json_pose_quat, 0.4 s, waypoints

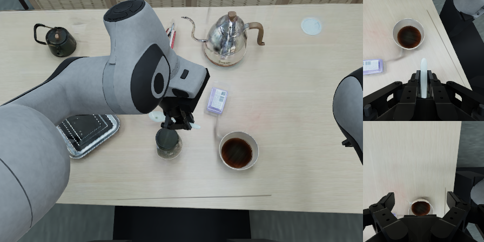R 329 -367 297, -2 -1 -100, -100 1 2, 85. L 359 -26 232, -23 -31 -92, -91 41 9, 11. Camera 120 -10 894, 34 0 -94, -1 -100 0
{"right": {"position": [0.329, -0.367, 0.297], "rotation": [0.010, 0.705, -0.709, 0.000], "gripper": 0.085}, "left": {"position": [0.359, -0.026, 0.232], "rotation": [0.183, 0.539, -0.819, 0.068], "gripper": 0.011}}

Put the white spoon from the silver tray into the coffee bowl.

{"right": {"position": [0.329, -0.368, 0.298]}, "left": {"position": [0.299, -0.187, 0.204], "rotation": [0.292, 0.377, -0.872, 0.107], "gripper": 0.000}}
